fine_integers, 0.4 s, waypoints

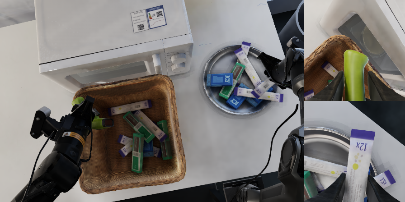R 345 -451 83, 10 -11 -99, -82 -56 -2, 28. L 309 116 256, 67 -3 -74, 57 -62 54, 31. Camera 158 -104 889, 22 6 -97, -16 -98 -10
34476,-45077,8341,27293,-14420,2160,2825,30922,11571,25646,23926,11416,9095,3113

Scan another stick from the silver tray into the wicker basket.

31716,-31705,20473,31197,-11103,4931,2492,30904,11577,25670,23918,11424,9088,0
